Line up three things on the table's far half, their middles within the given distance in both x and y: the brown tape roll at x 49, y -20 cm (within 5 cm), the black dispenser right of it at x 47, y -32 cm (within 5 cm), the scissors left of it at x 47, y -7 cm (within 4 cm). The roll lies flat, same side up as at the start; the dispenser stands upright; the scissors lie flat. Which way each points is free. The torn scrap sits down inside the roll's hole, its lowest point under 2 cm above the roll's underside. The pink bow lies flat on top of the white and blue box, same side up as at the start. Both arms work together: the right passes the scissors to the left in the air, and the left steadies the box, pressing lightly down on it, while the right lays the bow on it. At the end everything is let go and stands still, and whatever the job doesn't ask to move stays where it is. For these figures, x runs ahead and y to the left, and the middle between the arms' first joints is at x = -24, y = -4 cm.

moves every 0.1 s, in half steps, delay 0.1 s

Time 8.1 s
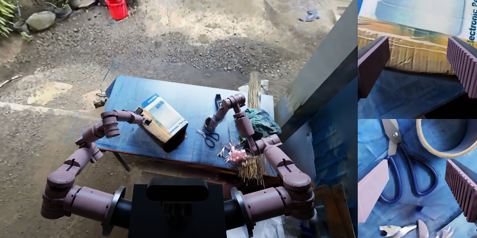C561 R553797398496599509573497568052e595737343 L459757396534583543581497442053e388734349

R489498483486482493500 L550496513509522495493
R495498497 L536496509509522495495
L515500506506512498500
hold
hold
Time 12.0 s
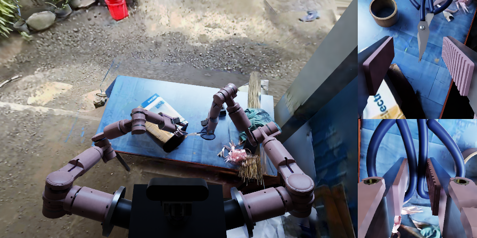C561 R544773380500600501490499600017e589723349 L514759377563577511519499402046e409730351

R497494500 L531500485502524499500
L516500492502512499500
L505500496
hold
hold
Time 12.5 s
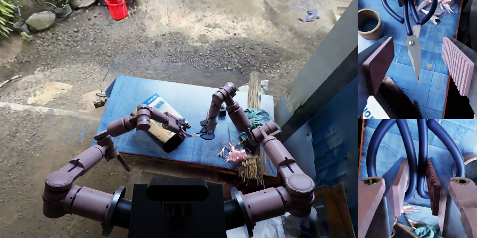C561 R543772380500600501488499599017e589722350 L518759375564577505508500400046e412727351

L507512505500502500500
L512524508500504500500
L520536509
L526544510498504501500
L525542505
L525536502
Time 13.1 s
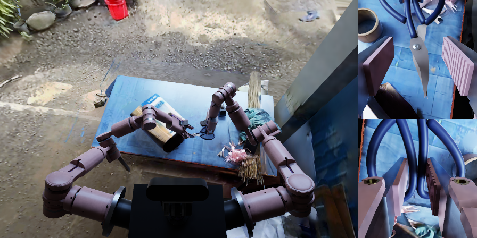C561 R543772380500600501488499599017e589722350 L523767377564577503505499400046e415728350

L521528501
L517522499
L510512500500500500460
L503504497500500500460
L500500500500500500467
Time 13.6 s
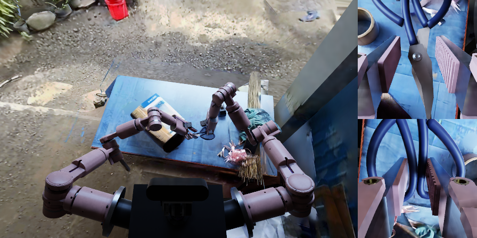C561 R543772380500600501489499599017e589722350 L527772377564577503505499400020e418730348

L500500500500500500480
L500500500500500500480
L500500500500500500481
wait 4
R500500500500500500516
R500500500500500500516
R500500500500500500513
hold
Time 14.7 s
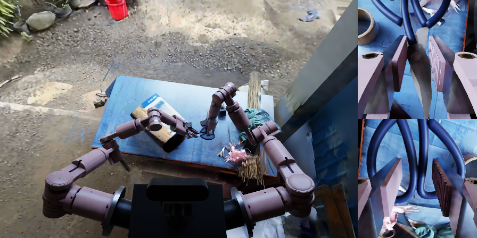C561 R543772380500600501489499599031e589721350 L527773377564577502505499400020e418730348

hold
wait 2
R500484500
R500468500
R499452508
R500444516500500503500
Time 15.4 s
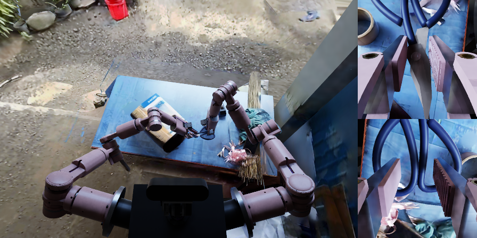C561 R543768380500600501488499599031e589719351 L527773377564577502505499400020e418729348

R499458540498500525500 L497500515
R500474562494498544500 L494500531
R505486566493500548500e571510511 L491498549
R503490563492500550500 L488498561
R505492553492500550500 L490496563
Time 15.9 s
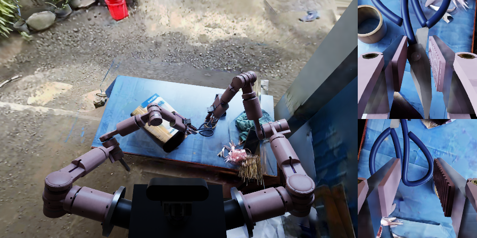C561 R542759393469595496486499599031e598716354 L525773385564577502505499400020e419726350

R504494543491502549500 L492496559
R501496533491502549500 L493496545
R499496524492500550500 L496496532
R502500512496500527500 L498498517
R504502502 L501496504
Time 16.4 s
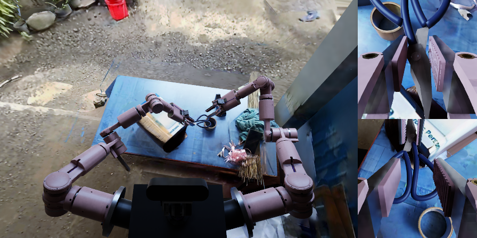C561 R543758403431571491486499599031e609722353 L523774397563577503506499400020e422718352

hold
hold
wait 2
R493514498
R488526495
R484540490498498501500
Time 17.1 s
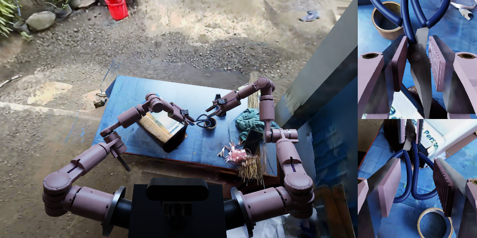C561 R542759402431571491486499599031e609724352 L523774397564577503505499400020e422718352

R481548490
R482548491
R488542495
R492532496
R493526498
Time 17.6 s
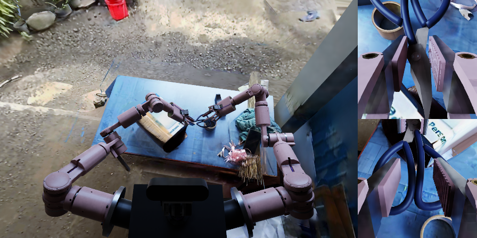C561 R537770400430571490485500599031e607730349 L523773397564577503505499400020e422718352

R496514498500498500469
R499504498500498500469
R500500500500500500481
R500502500500500500484
R500502500500500500484
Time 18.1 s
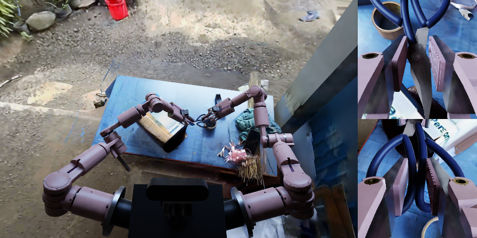C561 R537773400430571489485500599017e607731349 L523773397564577503506499400020e422718352

R500500500500500500484
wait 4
L500500500500500500523
L500500500500500500523
L500502500500500500519
hold
hold
hold
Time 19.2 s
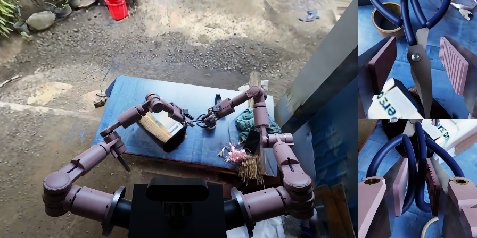C561 R537773400430571489485500599017e607732348 L523773397564577503505499400041e421718352

hold
L487484500
L476470499
R496504514500526500490 L457460504
R489510527500552500490 L443454506
R486520533503556500490 L417470519499486506507
R482524541503554500490 L399486532497474513507
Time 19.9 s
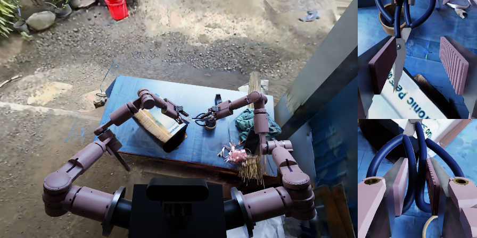C561 R535775406431571511515499599017e606741341 L510763399563578505509499400043e412718355

R478528552500556500490 L388502540497470515511
R473530559500556500490 L385510543500468516508e449520498
R468532568500554500490 L384516544498468517512e453520497
R463536575500554500490 L384516544497468515508
R462538576500556500490 L389514542497468515512
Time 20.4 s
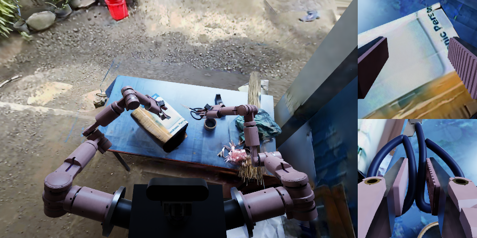C561 R529783424447571546565499576017e595750332 L480766410547586519538500407059e399721355

R460538574500556500490 L397514538498468517508
R457556564500542500490 L416510533498468517512
R456572554500528500490 L429508527497468515508
R467582535500514500490 L448506519497468515512
R471582521 L460504515498468517509
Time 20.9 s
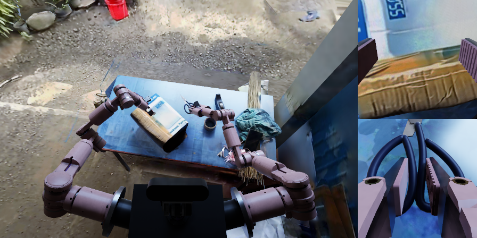C561 R520798440466571562587499550017e578746330 L459768418528592527562504422074e393720356

R482574510 L482502507500484510506
R489558506
R495542504
R498532501
R498516501500500500515
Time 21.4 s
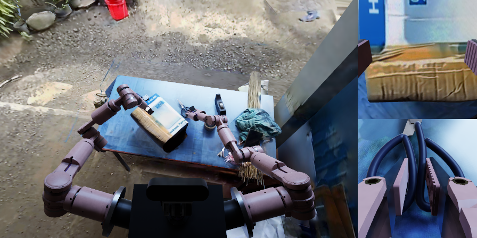C561 R516814442466571562587499549016e575741334 L456769419519594530570508429080e395718357

R500504500498500501515 Le509506498
R500500500500500500512
R500500500 L500500500
hold
hold
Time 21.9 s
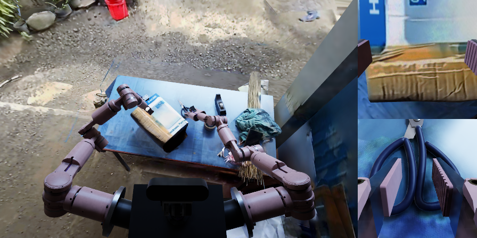C561 R516816442466571562587499549029e575740334 L456769419519594530570508429080e396719356

hold
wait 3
R502480499
R503462497
R503442497
R502430493
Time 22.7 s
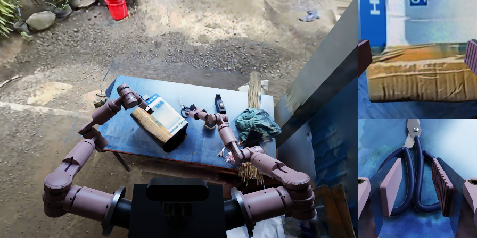C561 R517808442466571562587499549029e578743332 L456768419519593530570508429080e396719356

R524430472500490500500
R545438450500480497500
R569472430499470493509
R579494417499460493509
R590504411498458491512
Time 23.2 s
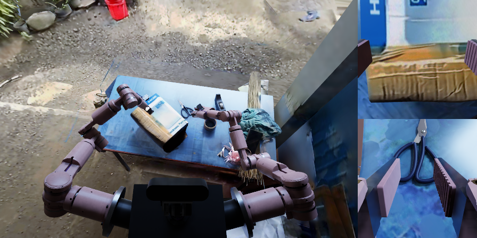C561 R526795429457572554576497565034e589752328 L456768419519593530570508429080e396719356

R590502411498460491507
R589502413498460491510
R588504412498458491507
R588502412499458493510
R588502412498460491507
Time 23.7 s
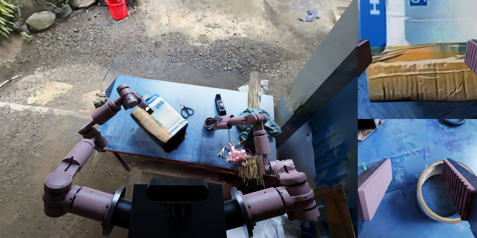C561 R551795402444577529539494592050e619756323 L456768419519593530570508429080e396719356

R588502412498460491510
R586500413498458491507
R587502410496458493510
R587500410496460493507
R580500418498460491510
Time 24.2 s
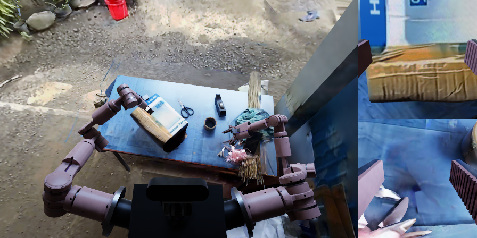C561 R573796377443582504499495600064e639752319 L456768419519593530570508429080e396719356

R574502423498458491507
R563502435498458491510
R552500447498460491507
R538498461498458491510
R528500471498458491507
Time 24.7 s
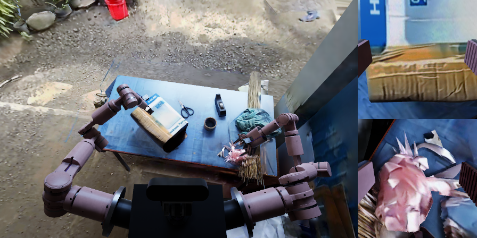C561 R589796360452586481459497591076e648746319 L456768419519593530570508429080e396719356

R513498487499478496505
R503498497
hold
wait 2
R496516498 L495514494
R491530495 L493526488
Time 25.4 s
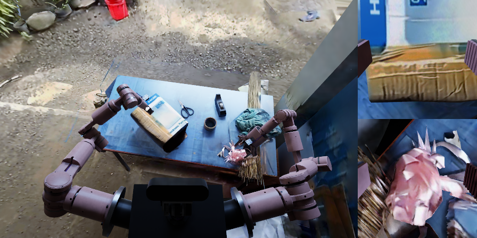C561 R590796359457587476450499587080e648743322 L455769419519593530569508429080e396720356

R487544490 L488542482
R484554487 L485550479
R485554489 L487550485
R488550492 L492546491
R495542494 L496538495
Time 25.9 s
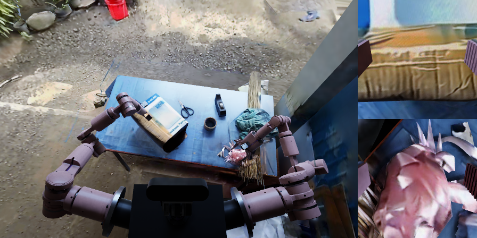C561 R587808357457587477450499587080e646748319 L453780415519594530569508428080e392728353

R499534496 L499530498
R499528498 L499516498
R500524500 L500506497
R500514500500500500495 L500500500500498500495
R499504498499500498495 L500500500500498500495
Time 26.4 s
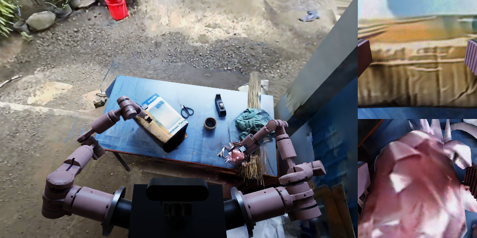C561 R587816357457587476450499587080e644750317 L452785415519594530570508429080e391731351

R499500498500500500495 L500500500500500500495
R500500500500500500495 L500500500500500500495
R500500500500500500495 L500500500500498500495
R500500500500500500495 L500500500500500500495
R500500500500500500495 L500500500500500500495
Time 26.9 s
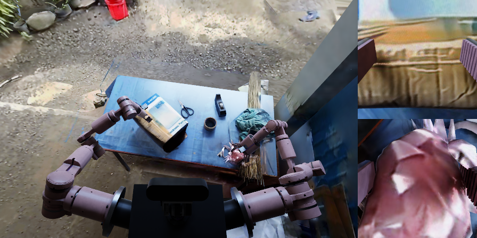C561 R587817356457587476450499587072e644750317 L452784415519593530570509429073e391731351

R500500500500500500495 L500500500500500500495
R500500500500500500495 L500500500500500500495
R500500500500500500495 L500500500500500500495
R500500500500500500495 L500500500500500500495
R500500500500500500495 L500500500500500500495
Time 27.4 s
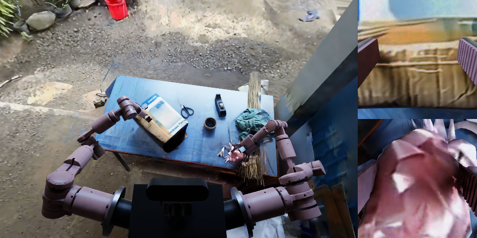C561 R587817356457587476450499587065e644750317 L452784415519593530570509429069e391730351

R500500500500500500495 L500500500500500500507
R500500500500500500495
R500500500500500500507
hold
hold
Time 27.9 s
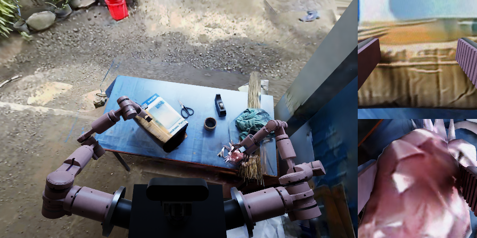C561 R587817356457587476450499587065e644750316 L452784415519593530570509429068e391730351

hold
R501482502498510501500
R500464500500520503500
R497446503501522502500
R493434504501522502500
R465426521501522502500
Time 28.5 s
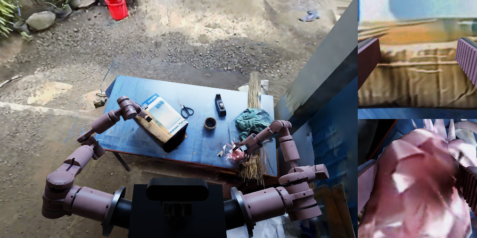C561 R586808356453586482463499593065e646750315 L452784415519593530570509429068e391730351

R443426531501522502500
R427422540503522503500
R421420542503522503500
R416422546503522503500
R413428546503522503500
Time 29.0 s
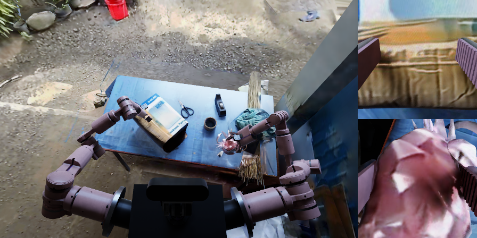C561 R567785367448585495488498599065e636748325 L452784415519593530570509429068e391730351

R407438548503520503500
R401446550501520502500
R397458551501522502500
R393468552503522503500
R391480551501522504500
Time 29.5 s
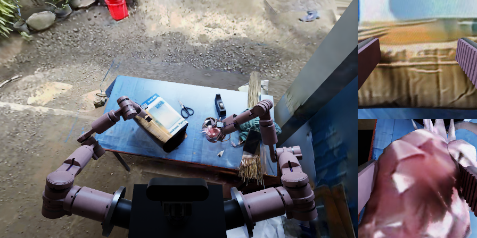C561 R544773380447585507508497600065e618745337 L452784415519593530570509429068e391730351

R393490552500522503500
R391496551500520503500
R390498552500520503500
R391500551501522502500
R390498549501522502500
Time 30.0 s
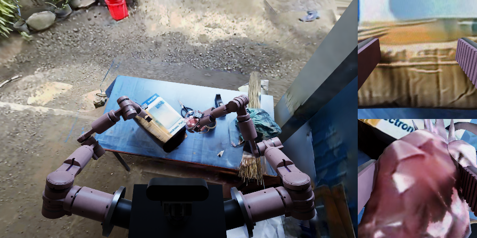C561 R515772395448583518529497596065e595739341 L452784415519593530570509429068e391730351

R390498549500522503500
R390498549500522503500
R396500547500520503500
R401498543500520503500
R417508535501520502500
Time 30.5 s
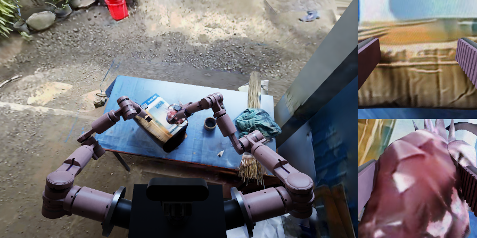C561 R485773411452582531551498586065e571726341 L452784415519593530570509429068e391730351

R432520528500518500500
R462532513498510501500
R482534500
R496538501
R500530500
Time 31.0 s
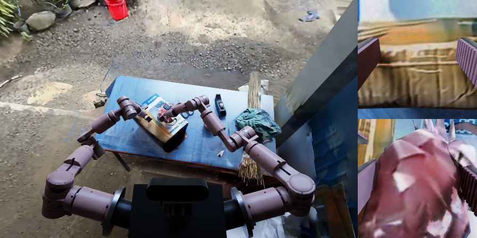C561 R476781415453581535558499581065e561715339 L452784415519593530570509429068e391730351

R500514500500500500517
R500502500500500500517
R500500500500500500512
hold
hold
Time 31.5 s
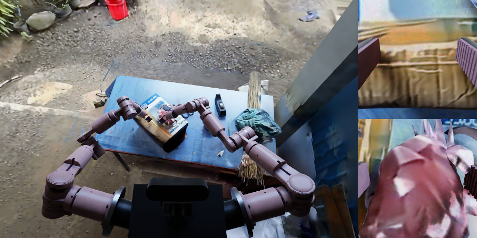C561 R476782415453581535558498581080e561715339 L452784415519593530570509429068e391730351

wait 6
R502482499
R503464497
R507444496 L500482500
R513432494 L499464498
R546446477499516498500 L484448493500500500514
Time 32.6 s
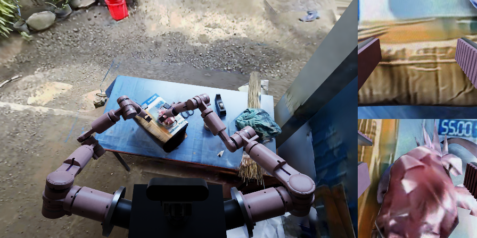C561 R477771413453581535558499581080e563719339 L452782414519594529570509429066e390729352

R576464460496532498500 L467440488500500500515
R594492448493536498495 L456448487500500500511
R602500444493538498495 L450456484
R603508443493540498495 L460466486
R602508442494540499495 L471476490
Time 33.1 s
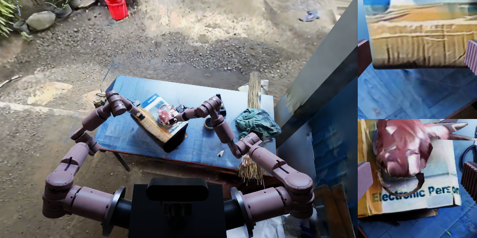C561 R499767401466584542580503559077e572733337 L443770411519594529570508429080e385725353

R602516442494540499495 L486488496
R601524443493540498495 L496496501
R599534444492540499495
R598540445492540499495
R595550445493540498495
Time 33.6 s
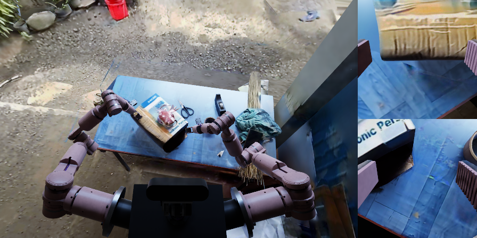C561 R526773385484588546597505524069e580746330 L440767410519594530570509429080e382725353

R590556446493540498495
R590562446492540499495
R589564447492540499495
R583560450492540499495
R577554455492542499495
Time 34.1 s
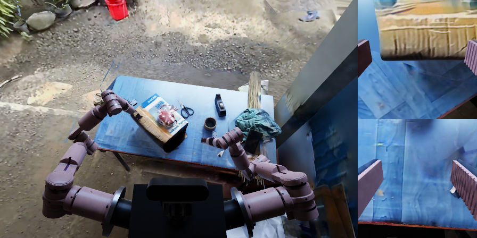C561 R550788371502591542599505485061e588758318 L440767410519594530570509429080e382725353

R565546462490542498495
R553538467490540498495
R538528477492540499495
R529520481492540499495e468502477
R512510490494522499495e476500484
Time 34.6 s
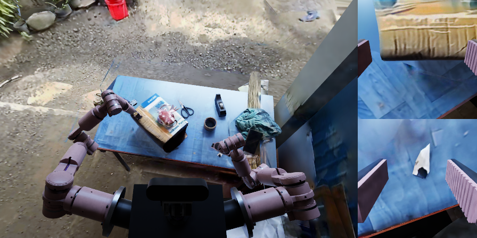C561 R565798363518594531585501448053e590762310 L440767410519594530570509429080e382725353

R501504494498506501495
R499500498500500500495
R500500500500500500495
R500500500500500500495
R500500500500500500495
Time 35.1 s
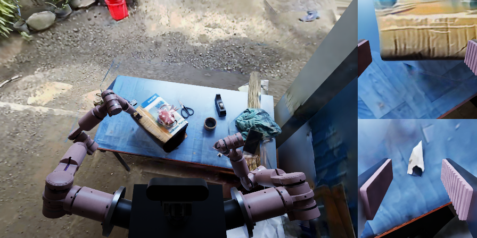C561 R566799362519594528582500442044e587762308 L440767410519594530570509429080e382725353

R500500500500500500495
hold
hold
hold
hold
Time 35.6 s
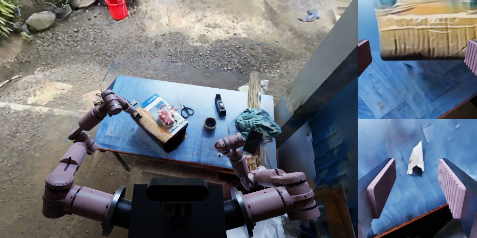C561 R566799362519594528582500442040e588763307 L440767410519594530570509429080e382725353

R503516503
R505530509
R509546511
R511556514500502500500
R510554510
R507550505
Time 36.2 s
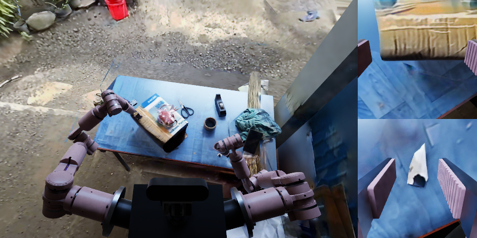C561 R568811365519594528581501442040e590765304 L440767410519594530570509429080e382725353

R504540502
R502530499
R500516497499500498495
R502504499500500500495
R500500500500500500495
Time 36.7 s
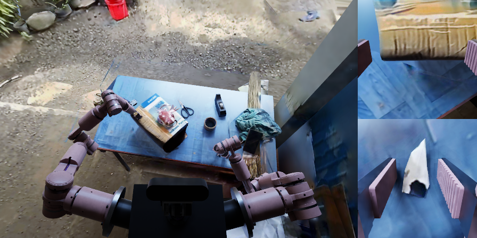C561 R568817366520594528581500442038e592766301 L440767410519594530570509429080e382725353

R500500500500502500495
R500500500500502500495
R500502500500500500495
R500500500500500500507
hold
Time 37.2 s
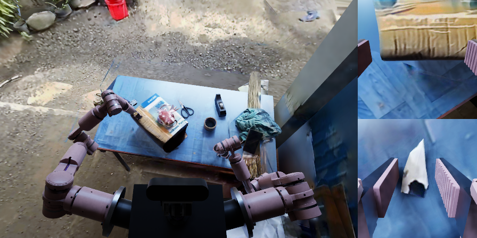C561 R569817366520594527581500441035e592766301 L440767410519594530570509429080e382725353

hold
hold
R500498500
R500496500
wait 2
R500500500500500500507
hold
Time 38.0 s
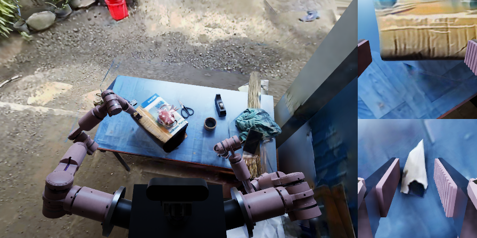C561 R569817366520594527581500441032e592766301 L440767410519594530570509429080e382725353

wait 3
R500498500
R500496500
R498498501500500500507
hold
hold
